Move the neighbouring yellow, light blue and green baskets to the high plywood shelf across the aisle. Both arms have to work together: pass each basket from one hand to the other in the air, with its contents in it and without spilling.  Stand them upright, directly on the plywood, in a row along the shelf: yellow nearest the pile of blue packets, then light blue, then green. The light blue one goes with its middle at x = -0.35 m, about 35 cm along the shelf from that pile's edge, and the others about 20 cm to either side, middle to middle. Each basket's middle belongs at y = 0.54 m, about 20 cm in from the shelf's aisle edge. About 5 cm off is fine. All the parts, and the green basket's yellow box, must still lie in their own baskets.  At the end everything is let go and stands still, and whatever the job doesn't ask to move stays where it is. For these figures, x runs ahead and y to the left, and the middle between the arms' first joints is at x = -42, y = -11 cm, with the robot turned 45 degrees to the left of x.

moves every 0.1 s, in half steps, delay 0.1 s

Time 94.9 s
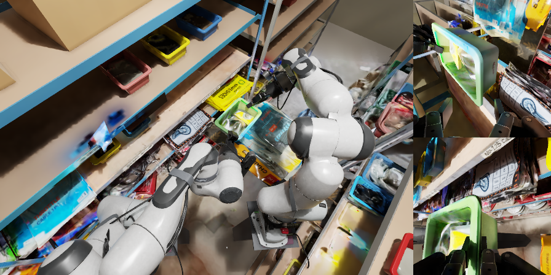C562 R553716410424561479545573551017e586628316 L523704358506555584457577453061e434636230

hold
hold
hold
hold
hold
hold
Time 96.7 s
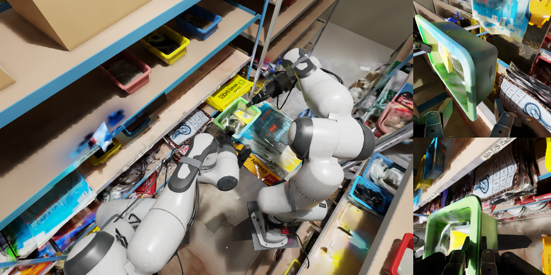C562 R553716410424561480546573550017e586628316 L521713371505554584458577453061e448635235

L519506525
L519504523
L519504523
L519500519
L519500517
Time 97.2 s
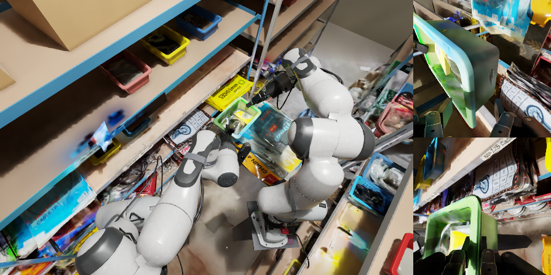C562 R553716410424561480546573550017e586628316 L522716374505554584458577453061e453636237

L519498517
L519496513
L517494511
L516494507
L516494507
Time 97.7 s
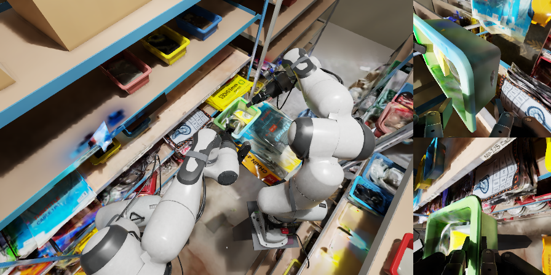C562 R553716410424561480546573550017e586628316 L522716375505554584458577452061e455636238

L516492505
L516492505
L514494505498504498460
L510496503498502498460
L504500504498502500460
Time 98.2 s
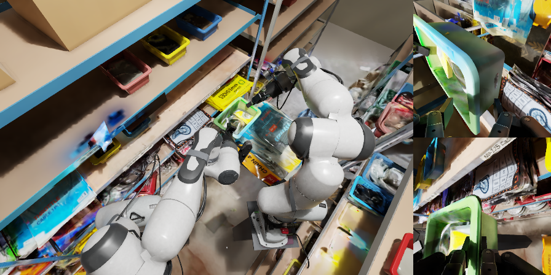C562 R553716410424561480546573550017e586628316 L524715376507554584458577453049e455635239

L500500502500500500460
L498500500500500500461
L498498500500500500470
L500496498500500500479
L500496500502500500480
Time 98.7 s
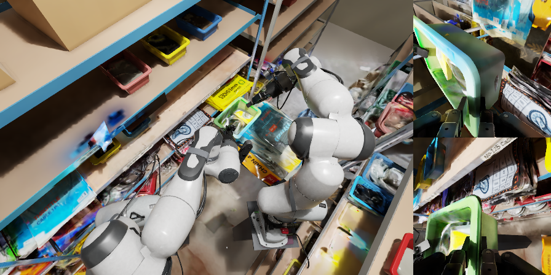C562 R553716411423561480546573551017e586628316 L524716376507555583458577452020e455634241

L500496500502500500480
L500496500
L500496500
L500496500
L500496500
L500496500
L500496500
L500496500
L500496500
L500496500
L500496500
L500496500
L500496500
L500496500
L500496500
hold
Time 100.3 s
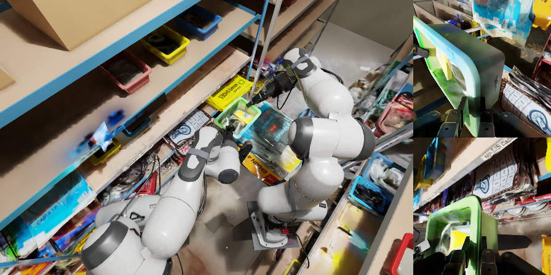C562 R553716410423561480545573551017e586628316 L524716376507555583457577453020e455635240

hold
R500502500500500500540
R500502500500500500540
R500504500500500500540
R502506506502502500533
R504506508502502498524
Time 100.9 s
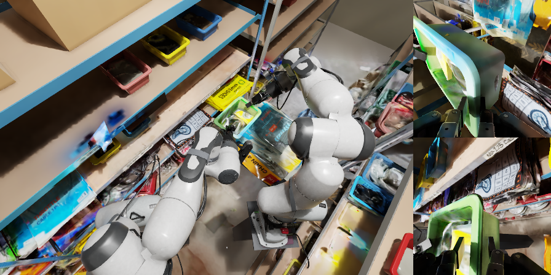C562 R552715409423560479544574550045e586628316 L524715376507554584457577453020e455635240

R504506508502502498514
R504506508502502498505
R504506508
R502506506
R502504504
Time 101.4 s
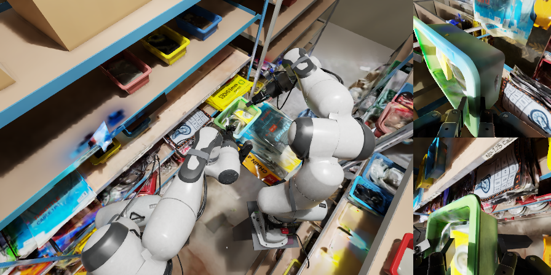C562 R553716410423561480545574551060e586628316 L524715376507554584457578453020e455635240

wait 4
R506496500
R512490501
R528478507 L494500502498496500490
R545464510 L490500505498492500490
R559450511498500500528 L479498511498482500490
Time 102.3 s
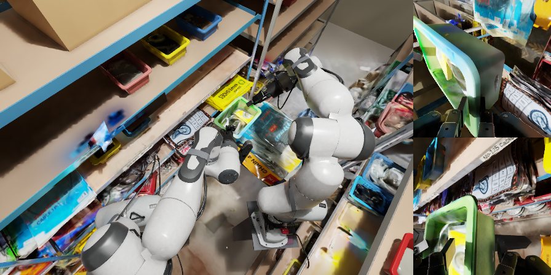C562 R555715412423561482546573551060e586628316 L524716376507555583459578452020e455635240

R569444510498498500528 L469496516498472502490
R573444510496496500525 L461494520498462502490
R573446512496496500516 L461494522498456504490
R569450512494496498506 L459494522498452504490
R565454513494496498500 L459494526498450504490
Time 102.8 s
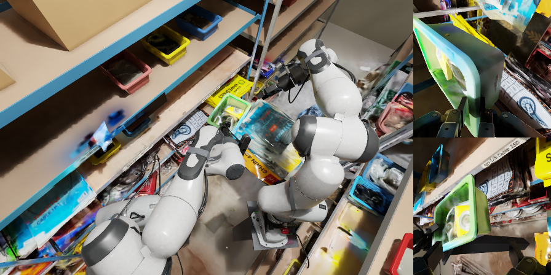C562 R567704414422561483546573551088e589628317 L515715380487556582471577443020e456634243

R551464509494494498500 L456492530498448502490
R540472506494494498500 L456492532498446502490
R526484501494494496500 L454490532498446504490
R516492497494496496500 L456490530498448504490
R510496495496496498500 L455490528498448504490
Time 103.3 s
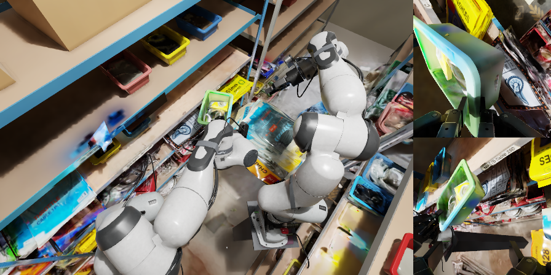C562 R573700417422561483546573551088e591630319 L505715385460557572491576436020e463634250

R508496494496496498500 L455488528498448504490
R508496492496496498500 L453488528498448504490
R508494492496496498500 L453486528498448504490
R508496494 L446486533498450504490
R506496498 L440486537498450504490
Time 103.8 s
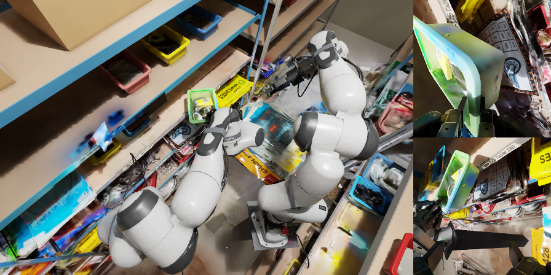C562 R573699416423561481545573551088e591630320 L494715390439558554513574435020e471636260

R504498500 L430486544500456506490
R502500500 L424488548500460508490
L438488539503470510490
L438490539503472510490
L436490541503474510490
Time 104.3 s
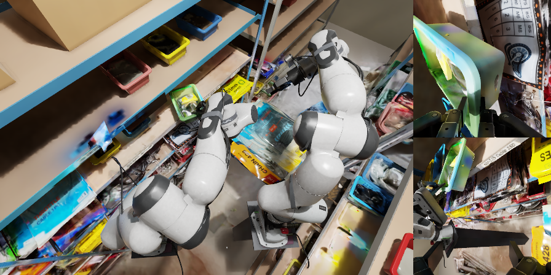C562 R574699416423561480545574550088e591630320 L481716399429560537530573439020e478639271

L440490539503476510490
L432490544501474510490
L428490546501474510490
L434490545499476510490
L430490548499476510490
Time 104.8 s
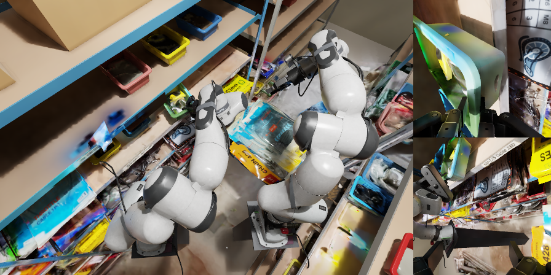C562 R574699416423561480545574550088e591630320 L467718407424559526539574446020e483643280

L430490548497474510490
L436490545497476510490e533546564
L432490548497476510490
L434492547497478510490
L446490539495482510490
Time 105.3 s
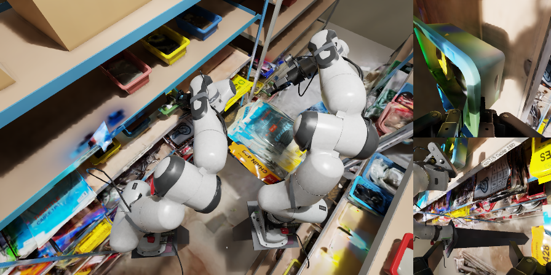C562 R574699416423561480545574550088e591630320 L452720416420558513547575454020e487649292

L456492534494484508490
L465492528494488508490
L479488519494492506490
L487490513494496506490
L492492508494498506490e509520518
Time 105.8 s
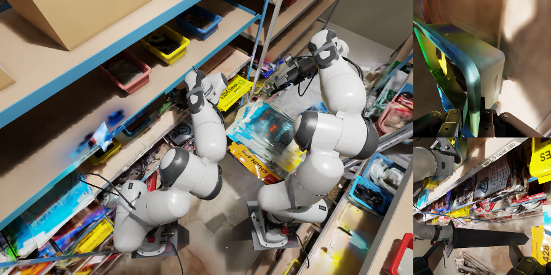C562 R574699416423561480545574550088e591630320 L446722421419558508549576457020e489653299

L496494504494498506490e509518514
L496496504494500506490
L494496506494500506490
L492498508494500506490
L492500508494500504490
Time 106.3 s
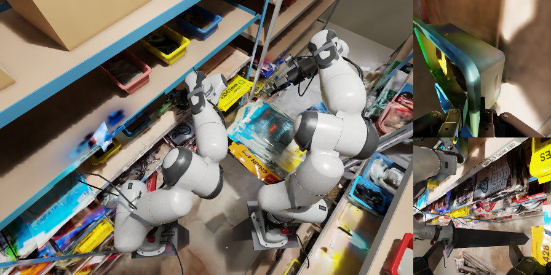C562 R574699416423561480545574550088e591630320 L446724421418557507549576458020e490655300

L493502510494500504490
L493502510494500504490
L492504508
L490504509
L490506509
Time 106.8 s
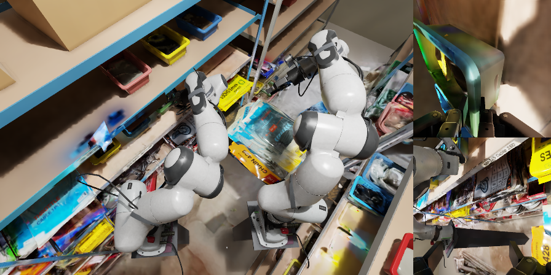C562 R574699416423561480545573550088e591630320 L446724421417556506548576457020e490656301

L490506509
L490506509
L490506509
L490506509
L490504507
L490504507
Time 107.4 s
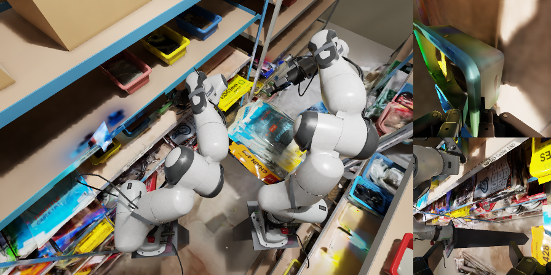C562 R574699416423561480545573550088e591630320 L445725422417556506548576457019e490657301

L492504504
L492504504
L494504502
L496504500
L496504500
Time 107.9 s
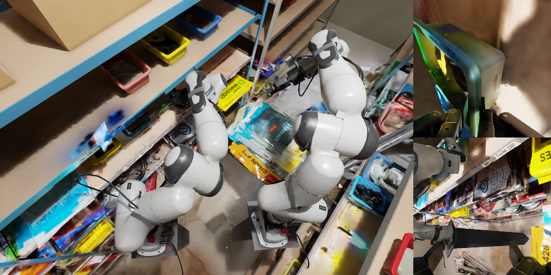C562 R574699416423561480545573550088e591630320 L445725422417556505548576457019e490657302

L496504500
L498504500498502500531
L496504500498502500531
L496504500498502500531
L500504500498502500523
L506502500498504498514
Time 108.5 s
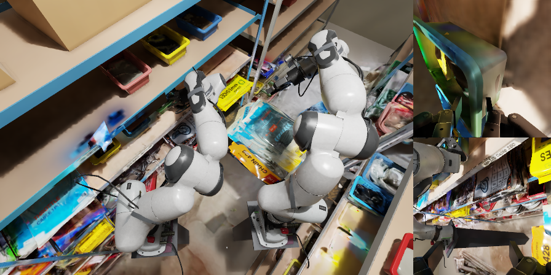C562 R574699416423561480545574550088e591630320 L443725422417555505548576457045e490657303

L510500499498504498505
L508498498
L506498498
L504498496
L504498496
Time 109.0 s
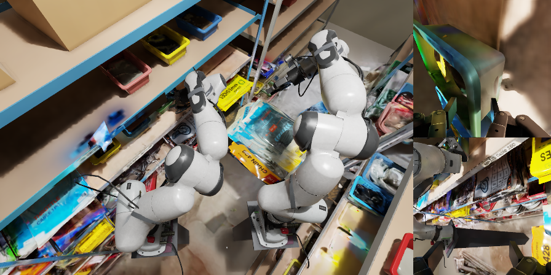C562 R574699416423561480545574550088e591630320 L444725423417555505547576456050e490658303

L504498496
L502498496
L500498496
L508492496
L516488493
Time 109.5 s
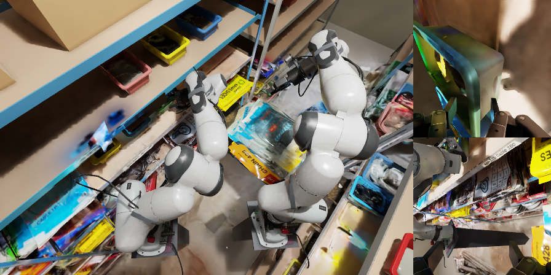C562 R574699416423561480545574550088e591630320 L445725423417556506548576455050e490657302

L538474492
L556460491
L569456482500496502539
L569460476500496502539
L551472475498496502537
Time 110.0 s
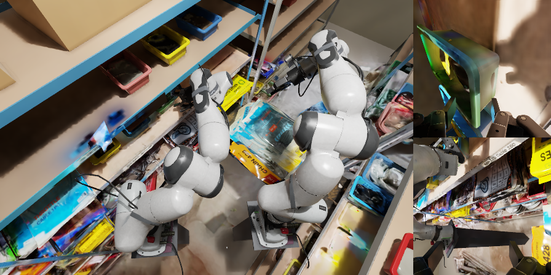C562 R574699416423561480545574550088e591630320 L454719422418556508547576455061e490656301

L540484470498494502527
L530494468500494502519
L526498469500494502510
L524500469500492500500
L522500469502492500500
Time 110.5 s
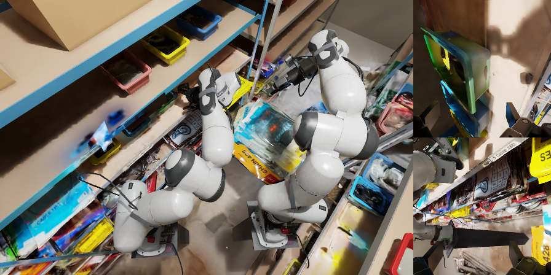C562 R574699416423561480545573550088e591630320 L461718418417556508546576453089e491656298

L517500475502492500500e509510489
L515500475502492500500
L513500475502492500500
L515500473502492500500
L515500473502492500500
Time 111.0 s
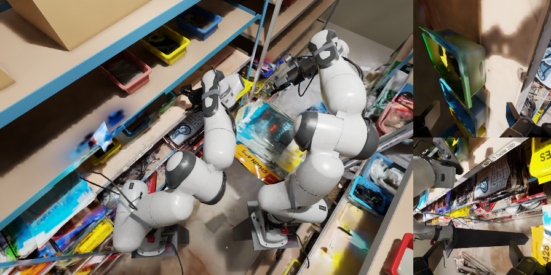C562 R574699416423561480545573550088e591630320 L464717416417555508546576453089e492656296

L511502477502490498500
L505502480504490498500
L501502484504490498500
L501500486504492500500
L501502486502492500500
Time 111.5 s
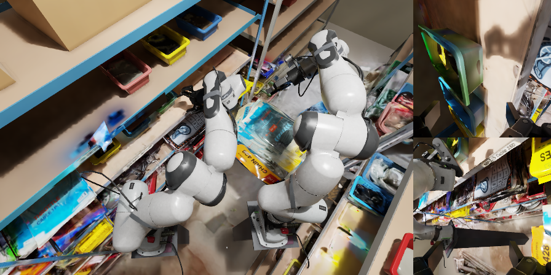C562 R574699416423561480545573550088e591630320 L465717415417555508546576453089e492656295

L501502486502492500500
L501502488502494500500
L500500494
hold
hold
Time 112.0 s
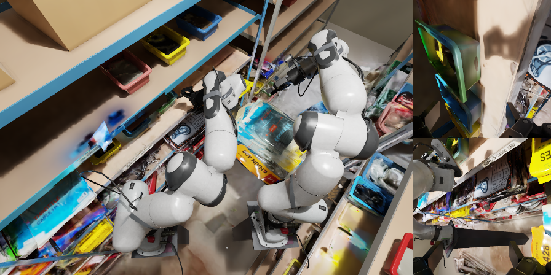C562 R574699416423561480545573550088e591630320 L465717413418556506548575455089e492656295

hold
hold
hold
hold
hold
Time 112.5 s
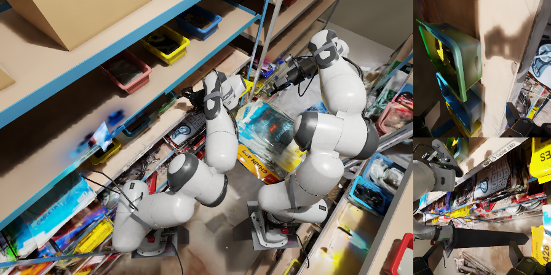C562 R574699416423561480545573550088e591630320 L465718413417555506547576456089e493657295

hold
hold
hold
hold
hold
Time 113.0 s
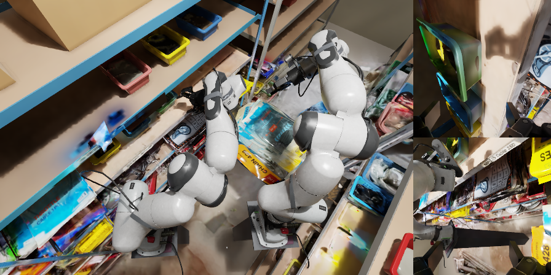C562 R574699416423561480545573550088e591630320 L465718413417555506547576456089e493657295

hold
hold
hold
hold
hold
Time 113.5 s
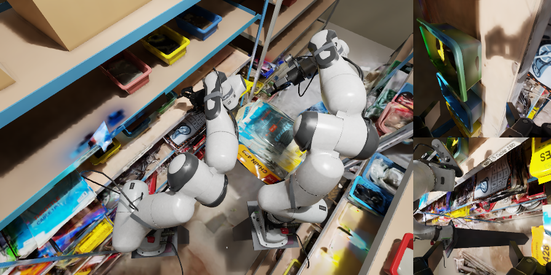C562 R574699416423561480545573550088e591630320 L465717413417555506547576456089e493657295

hold
hold
hold
hold
hold
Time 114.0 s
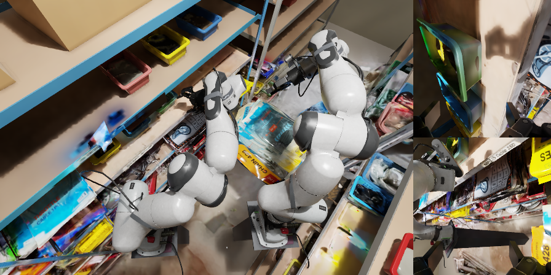C562 R574699416423561480545573550088e591630320 L465717413417555506547576456089e493657295

done
